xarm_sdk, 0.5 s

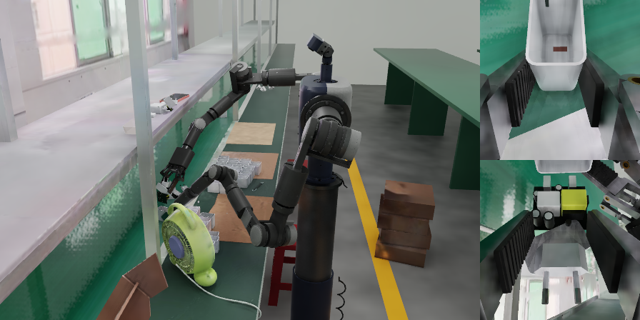R 625 84 132, 29 71 -64, -93 37 0, 41. L 613 112 28, 66 -26 -71, -37 -93 0, 29. Camera 84 1706 874, 13 -93 -34, -99 -14 0
right.set_servo_cartesian([624.6, 83.7, 131.9, -180.0, 50.0, -111.9])
right.set_gripper_position(464)
left.set_servo_cartesian([613.0, 111.9, 28.3, -179.7, -44.9, -21.8])
left.set_gripper_position(335)

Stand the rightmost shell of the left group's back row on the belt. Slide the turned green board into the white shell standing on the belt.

right.set_servo_cartesian([625.0, 85.9, 126.1, -180.2, 50.1, -111.9])
right.set_gripper_position(318)
left.set_servo_cartesian([613.8, 111.7, 29.0, -179.8, -44.9, -21.8])
left.set_gripper_position(283)
